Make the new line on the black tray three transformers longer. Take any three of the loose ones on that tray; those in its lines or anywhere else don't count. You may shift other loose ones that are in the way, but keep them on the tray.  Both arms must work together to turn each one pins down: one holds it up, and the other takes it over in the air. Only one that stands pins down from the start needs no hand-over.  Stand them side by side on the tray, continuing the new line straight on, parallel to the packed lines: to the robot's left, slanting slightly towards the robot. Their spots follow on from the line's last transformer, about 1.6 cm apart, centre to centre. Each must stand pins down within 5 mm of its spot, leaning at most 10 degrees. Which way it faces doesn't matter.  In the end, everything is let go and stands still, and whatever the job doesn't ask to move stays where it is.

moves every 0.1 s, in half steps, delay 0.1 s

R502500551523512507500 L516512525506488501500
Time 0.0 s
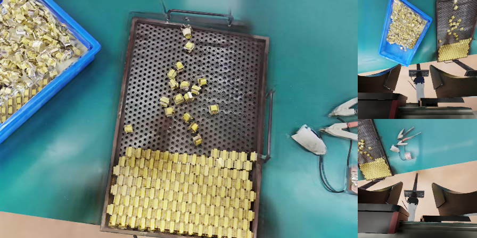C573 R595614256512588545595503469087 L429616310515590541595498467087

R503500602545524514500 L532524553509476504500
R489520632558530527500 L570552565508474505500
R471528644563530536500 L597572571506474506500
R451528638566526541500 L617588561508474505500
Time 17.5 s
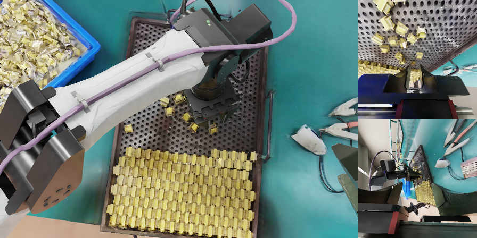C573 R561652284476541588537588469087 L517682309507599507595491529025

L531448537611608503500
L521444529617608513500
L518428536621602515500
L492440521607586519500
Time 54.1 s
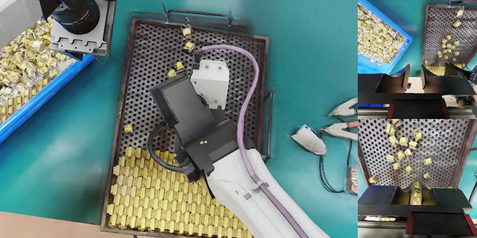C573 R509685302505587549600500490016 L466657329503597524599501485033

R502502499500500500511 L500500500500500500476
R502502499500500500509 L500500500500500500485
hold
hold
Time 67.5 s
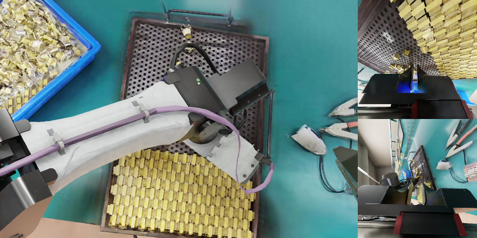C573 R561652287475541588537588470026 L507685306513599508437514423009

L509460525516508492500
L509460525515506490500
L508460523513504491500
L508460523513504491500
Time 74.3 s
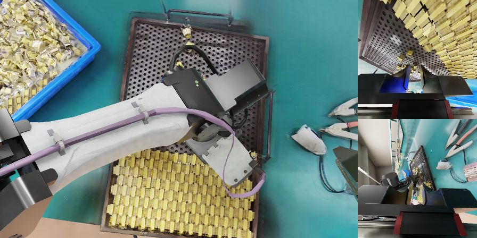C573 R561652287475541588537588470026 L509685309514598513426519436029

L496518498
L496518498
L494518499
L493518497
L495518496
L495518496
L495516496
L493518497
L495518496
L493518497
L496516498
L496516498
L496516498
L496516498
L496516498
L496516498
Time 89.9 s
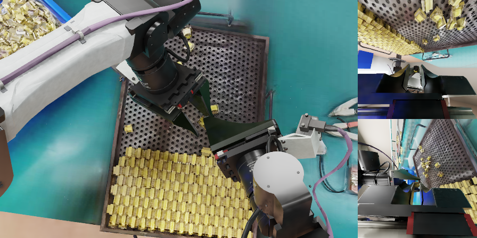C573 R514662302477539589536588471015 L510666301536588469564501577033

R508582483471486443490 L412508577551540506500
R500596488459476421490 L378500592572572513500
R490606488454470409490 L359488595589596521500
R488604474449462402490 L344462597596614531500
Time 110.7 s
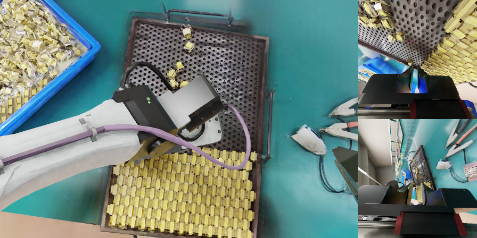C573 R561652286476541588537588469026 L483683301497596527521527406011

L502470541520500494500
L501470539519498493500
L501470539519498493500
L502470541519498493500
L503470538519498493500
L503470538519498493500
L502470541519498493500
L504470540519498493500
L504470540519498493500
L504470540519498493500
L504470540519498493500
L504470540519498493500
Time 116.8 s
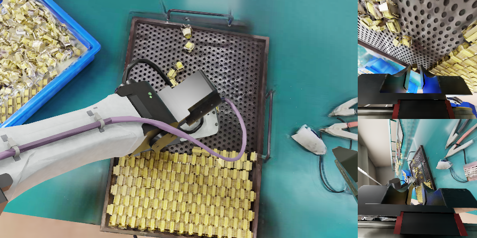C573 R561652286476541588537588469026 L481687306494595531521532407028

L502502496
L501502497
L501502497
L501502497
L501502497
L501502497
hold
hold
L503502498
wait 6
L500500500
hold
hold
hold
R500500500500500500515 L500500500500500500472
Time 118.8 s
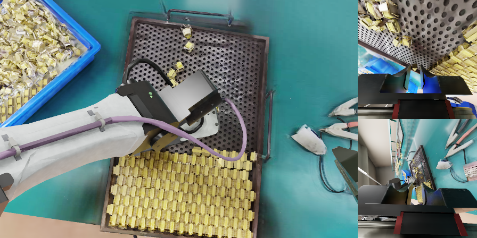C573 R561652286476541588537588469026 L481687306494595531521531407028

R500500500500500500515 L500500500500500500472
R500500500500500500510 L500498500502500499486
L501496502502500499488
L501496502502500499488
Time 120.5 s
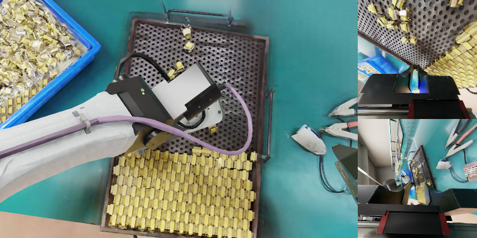C573 R561652286476541588537588469040 L485681305502595532538529412012

R489500528503508498500 L542462450446372452490
R478500554505518497500 L546470445436364455490
R433510578505518497500 L550472449428360465490
R403520593506516498500 L552474451421358472490
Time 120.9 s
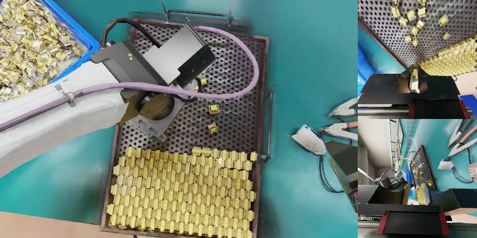C573 R556653289477542588537587468040 L491676303513598517585498447012

R377514593512516500500 L554464461416356480490
R368502591517520501500 L553454468414356484490
R349504565518514503500 L553444483411356490490
R331514544515506502500 L551440491407358495490
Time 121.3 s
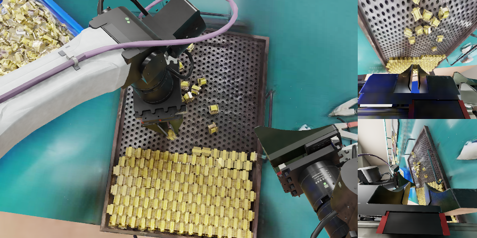C573 R531662297474545586539586467040 L499674302522597494596479517012

R390506532514508503500 L541444509415376497490
R455492533512512504500 L529448524425394498490
R506478539512518504500 L517460513445430499490
R516476540512516504500 L510468496461458499490
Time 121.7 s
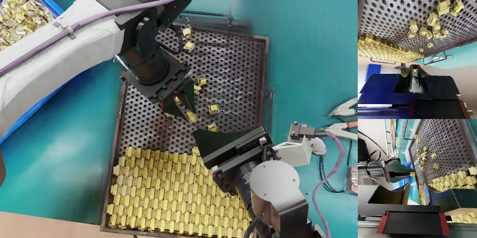C573 R512666296471544585540586470040 L505669308533592480569491572012

R512480533511512502500 L506476480473480498490
R509484530508510502500 L504480476480488498490
R509486530508510502500 L502482477485494498490
R508486528507510500500 L500482478485496498490
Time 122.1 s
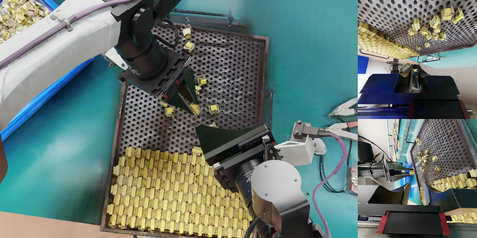C573 R512665298472542586539587470040 L506667309536590477560497580012

R508486528507510500500 L500482478486496497490
R508488528507508500500 L500482478487496499490
R507488526506508501500 L499484479487498499490
R507488526507508503500 L499484479487498499490
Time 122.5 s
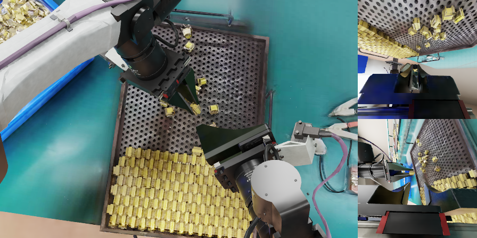C573 R513665298473542587539587470040 L506667309536590476559497581012

R507488526507508503500 L499484479487498499490
R507488526507508500500 L499484479487498499490
R507488526507508500500 L499484479487498499490
R507488526507508500500 L499484479487498499490
R507488526507508500500 L499484479487498499490
R506488527507508500500 L498484482489498498490
R507488526507508500500 L500486488493500497490
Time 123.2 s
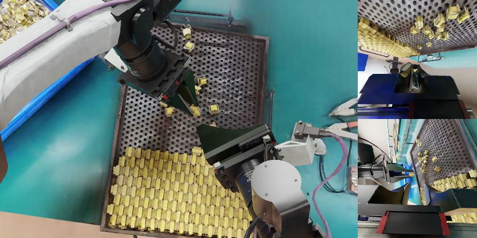C573 R513664298473542587539587470040 L506667307536589474559500581012

R505490523506506501500 L501488494
R505494518506506501500 L501490497
R506496517503506501500 L501490497
R506496517503506501500 L502492499
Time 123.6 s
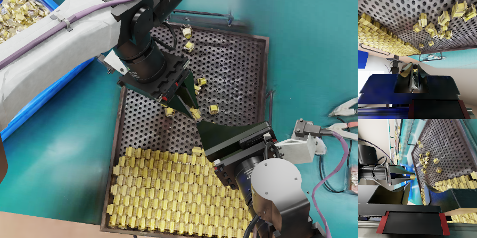C573 R513663299474541588538588471040 L506666306537589472558502581012

R505496516 L502492499
R506498517 L502492499
R505496516 L500492500
R505496516 L500492500
R511502514 L504494495
R519506511500506500500 L508498490500502500490
R517504513 L510498486500504500490
R514504510 L511498484
R507506507 L517498475500508500490
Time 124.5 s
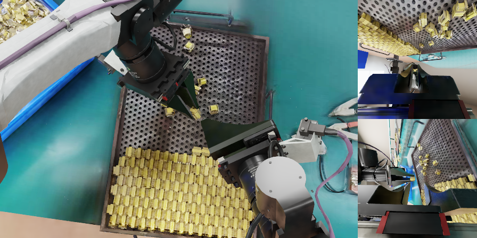C573 R515663300476540588538588470040 L506666306537588471558502581012

R504504507 L522498467500510500490
R504504507 L524498463500512500490
R504504507 L522498464500512500490
R503504505 L515498476500508500490
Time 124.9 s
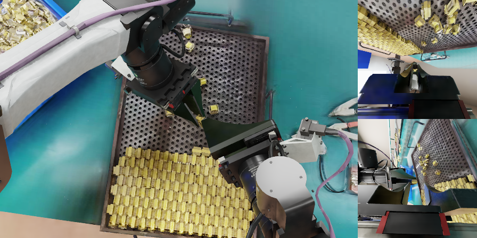C573 R515663300476540588538588470040 L509666302536588470562502579012

R503504505 L510498486
R503504505 L506498491
R503504505 L505500492
R503504505 L505500492
R503504505 L505500492
R503504505 L505500492
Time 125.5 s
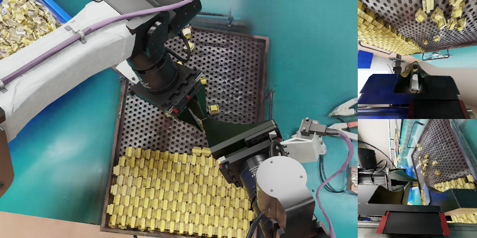C573 R515664300476541588538588470040 L510666301535588469563502578012

R500502504 L505500492
L505500492
R499496503 L505500492
R499496503 L504500495
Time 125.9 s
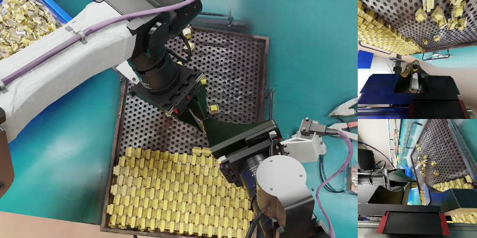C573 R515664300476541588538587470040 L510666301535588469563502577012

R499496503 L502500496
R499496503 L502500496
R499496503 L502500496
R499496503 L502500496
R499496503 L502500496
R499496503 L502500496
R499496503
R499496503
R499496503
R499496503
R499496503 L502500496
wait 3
R499500503500500500460
R502504503500500500460 L500500496
R506514498496502498477 L500498496
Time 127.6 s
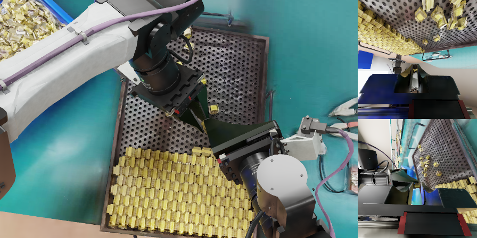C573 R515663301476539589537588471019 L510666301535589470563502578012

R505514497496502498485 L500496496
R506514498496502498485 L500496496
R506514498496502498485 L500496496
R505514497 L500496496
R505514497 L500496496
R505514497 L500496496
R506514498 L500496496
R506514498 L500496496
R505514497 L500496496499502498522
R505514497 L500496496499502498522
R505512497 L500498496499502498519
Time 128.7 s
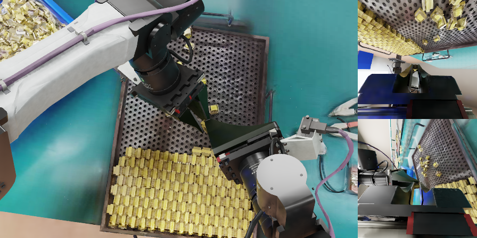C573 R515663301477539589537588471015 L511666300534589469563502577023

R502510496 L497498507
R502508496 L497498507
R502508496 L497498507
R502508496 L497498507
R502508496 L497498507
R502508496 L497498507
R502508496 L483502522506500498500
R502508496 L470504538511500498500
R504546491482492471490 L437506564531522500500
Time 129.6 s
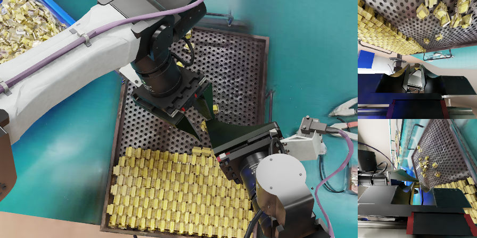C573 R515664301477540589537588470015 L511666299534588468564503577034

R505584485466486446490 L406510586552542503500
R493596493458476423490 L366502607576570511500
R484602489452468410490 L342494617594592518500
R479590478452460402490 L324470622602610530500
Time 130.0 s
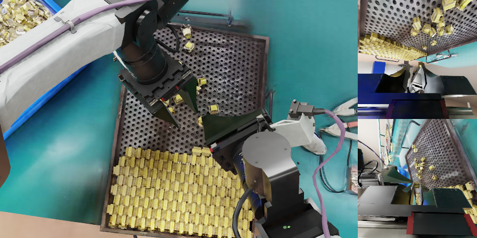C573 R514669306481551584554577465015 L501668306530593477580490560034

R474578462449452402490 L314450628604618540500
R483568444448446400490 L315436623594602547500
R499564435444442398490 L321430617582584550500
R490544443453446411490 L364448591559552541500
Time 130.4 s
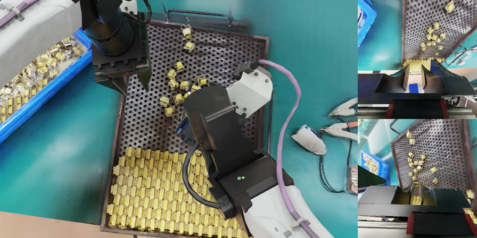C573 R506674309490569572586543471015 L481662319516599505599484504034

R474524455462450425490 L405468567541526531500
R488520455471464447490 L436486548527510521500
R505524452476476463490 L450490541521500515500
R524532449479486471490 L456490540522496512500
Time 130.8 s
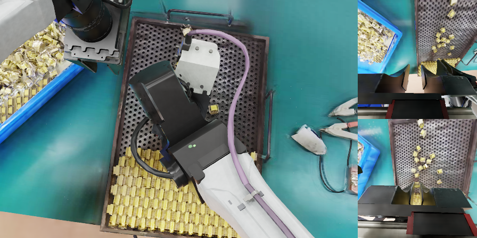C573 R499674309497577564598515487015 L472658324509598516598494483034

R524528459482490479490 L458488539521492510500
R518524465486492483490 L458488539521492510500
R513522468486494485490 L461486539520490509500
R512520471487494487490 L461486539520490509500
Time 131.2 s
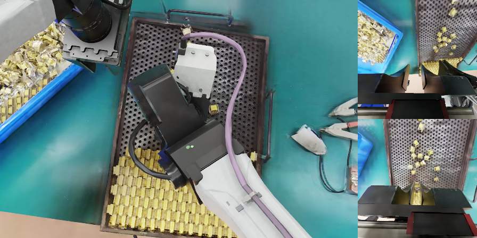C573 R500675307499579561599510489015 L471658324508598516598495481034

R511520469487494487490 L461486539520490509500
R511518472490494488490 L461486539520490509500
R511518472490494488490 L461486539520490509500
R511518472490494488490 L461486539520490509500
R509518473488496489490 L461486539520490509500
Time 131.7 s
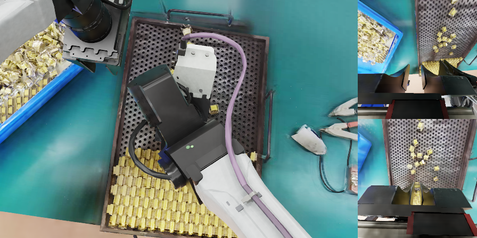C573 R501675307500579561599509489015 L471658324508598516598495481034

R509518473488496489490 L466488536519490507500
R509518473488496489490 L475488528516492506500
R509518473489496490490 L487492520512496504500
R509518473489496490490 L494496516511498502500
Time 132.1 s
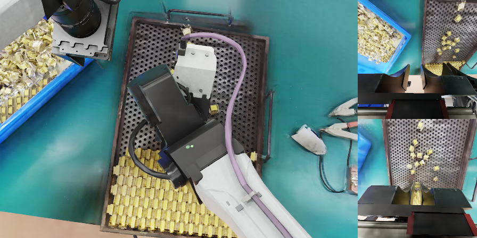C573 R501675307500580560599508489015 L467657326504598520599499484034

R508518476491496489490 L497498514508498502500
R507516477492496491490 L497496514508498502500
R507516477492496491490 L498494515508498502500
R507516477492494491490 L498494515507498500500
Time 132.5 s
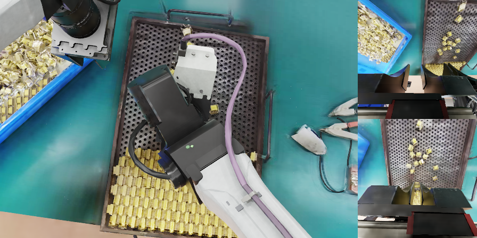C573 R501675306501580560599508489015 L466657326504598521599500484034

R507516477492494491490 L498494515507498500500
R507516477492494491490 L500494514507498500500
R504516476492496491490 L500494514507498500500
R504516476490496492490 L500494514507498500500
R505516478491496494490 L500494514507498500500
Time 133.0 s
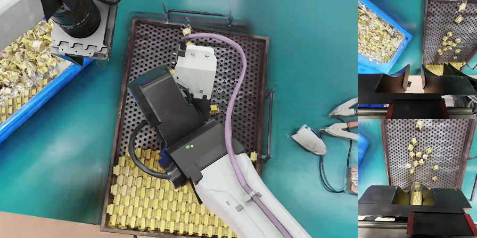C573 R501675306501580560599507489015 L466657326504598521599500484034

R503514479493496493490 L500494514507498500500
R503514482494496494490 L500494514507498500500
R503514482494496494490 L499494513507498500500
R503514482494496494490 L499496510
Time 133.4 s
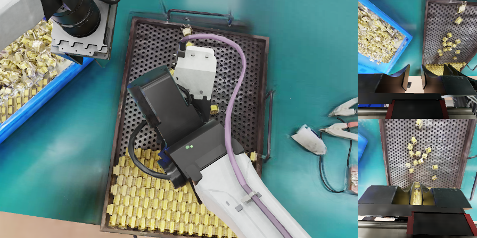C573 R502675306501581559599506489015 L466657327503597522599500485034

R503514482494496494490 L499496506
R503514482494496494490 L499496503
R503514482494498494490 L500496500
R504514483492498495490
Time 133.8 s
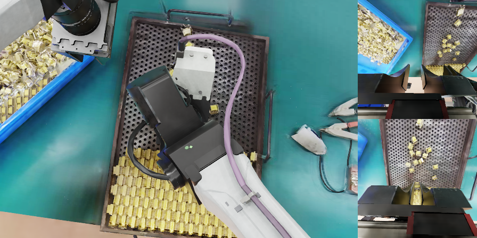C573 R501676305501581559599506490015 L466657328503597524599501485034

R506512487495500496490
R506510491
R505510492
R505510492
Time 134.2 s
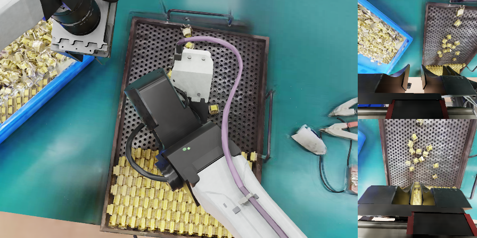C573 R501676304502581558599505491015 L466657328503597524599501485034

R505510492
R505510492
R505510492
R506508494
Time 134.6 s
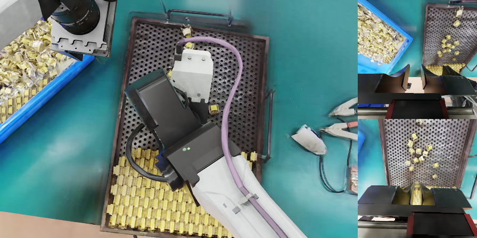C573 R501676304502581558599504491015 L466656328503597525599501485034

R504506495
R503504498
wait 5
R496502500
R489502502500498500490
R489508502
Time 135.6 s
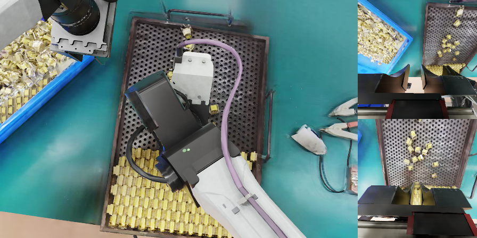C573 R502677303503582557600503491015 L466657328503597524599501485034

R491510501498498501490
R492508503
R495510503500498500490
R495512503497498499490
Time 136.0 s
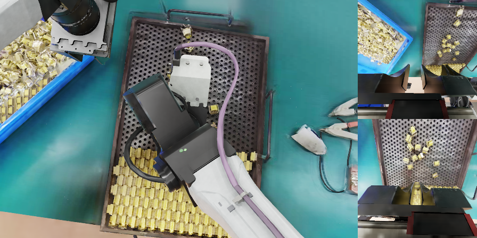C573 R502679303503583556600502491015 L466657328503597524599501485034

R494514502
R494516502
R495512503498498501490
R493510504
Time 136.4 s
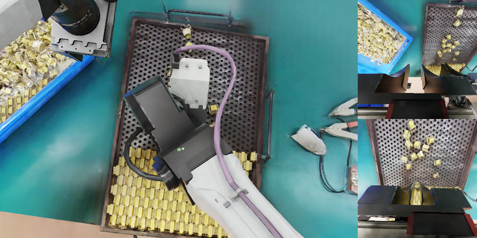C573 R502682302504584554600501491015 L466657328503597524599501485034

R494514502497498499490
R494516502
R494512502
R495510503500498500490
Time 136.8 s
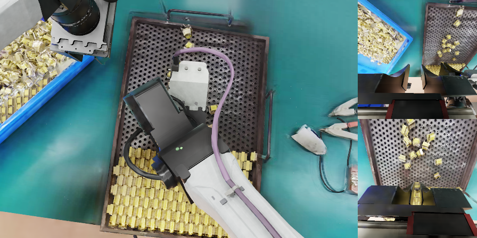C573 R502685302505585553600499491015 L466657328503597524599501485034

R494516502497498499490
R496520500
R496526500496498498490
R500500500500500500490
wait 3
R500502500500500500514 L500500500500500500476
R500502500500500500511 L500500500500500500476
R500502500500500500510 L500500500500500500485
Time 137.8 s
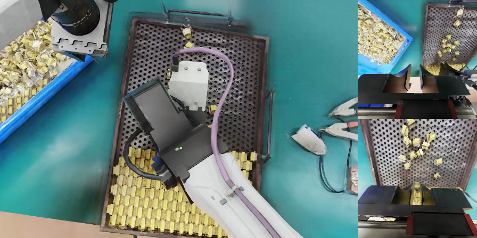C573 R502685302506585553600499491021 L466657328503597524599501485018

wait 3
R498500501
R498498501
R498484504504500502500
R496470505505500504500
R489444512510500512500
R480416517517500520500
R493392530521508541500
R508366542527514561500
R551354550532526579500 L532516491494476490500
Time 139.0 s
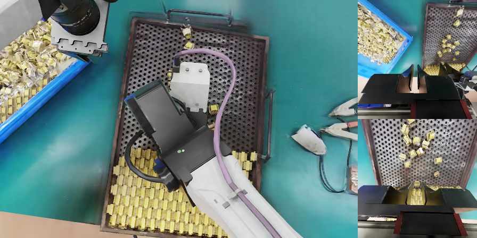C573 R503683301502585553600503491026 L466657328503597524599501485010

R594354561534538590500 L566530481489452479500
R619362545533540593500 L604556458479436475500
R618364532537538592500 L632580435470430472500
R607364508543530589500 L646600416461426475500
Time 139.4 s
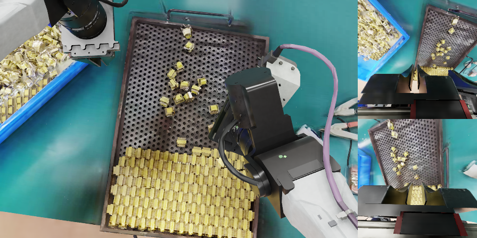C573 R524672304490579560588535469026 L473659326505597524600494507010

R597358495549526588500 L644610410454422477500
R591358475554522582500 L626612403456430487500
R586358464558518577500 L609610395456442495500
R587382442556518562500 L574580419467460497500
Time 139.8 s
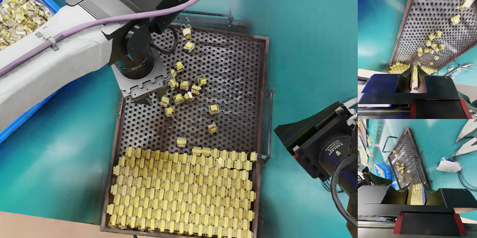C573 R547665297480567572561566456026 L492673313507599511591490540010

R588402430553520549500 L544552450477476498500
R549414454544510531500 L520530475485484498500
R514416489538500519500 L512524485487492499500
R487414517534490509500 L508524483486496500500
